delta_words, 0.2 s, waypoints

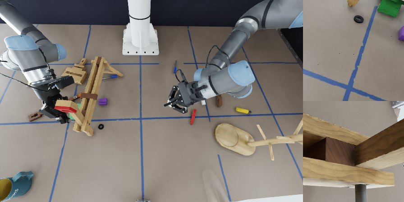R -349 546 153, 25 71 -66, -4 -68 -74, 19. L 98 537 228, -64 77 -4, -33 -22 92, 0. Camera 703, 4 91 41, 100 -5 0

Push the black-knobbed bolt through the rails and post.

R right 0 close 18 L left 10 down 13 near 19 tipnear 10 cw 5 tipleft 7 close 1
